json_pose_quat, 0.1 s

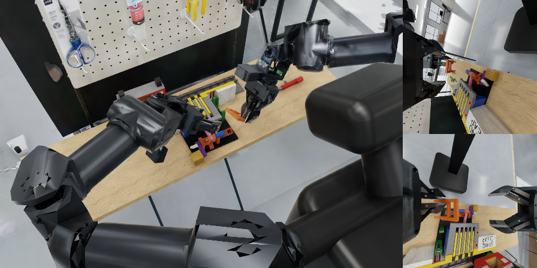R 433 -80 230, -20 50 -84, 98 18 -12, 9. L 442 48 286, 9 -76 -65, 96 25 -15, 69. Camera -75 335 1080, 50 -26 -83, -45 -89 0
{"right": {"position": [0.433, -0.080, 0.230], "rotation": [0.251, -0.626, -0.727, -0.130], "gripper": 0.009}, "left": {"position": [0.442, 0.048, 0.286], "rotation": [0.284, 0.530, 0.737, -0.309], "gripper": 0.069}}

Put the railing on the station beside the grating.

{"right": {"position": [0.430, -0.060, 0.234], "rotation": [0.264, -0.623, -0.722, -0.140], "gripper": 0.000}, "left": {"position": [0.438, 0.050, 0.283], "rotation": [0.285, 0.537, 0.731, -0.311], "gripper": 0.071}}
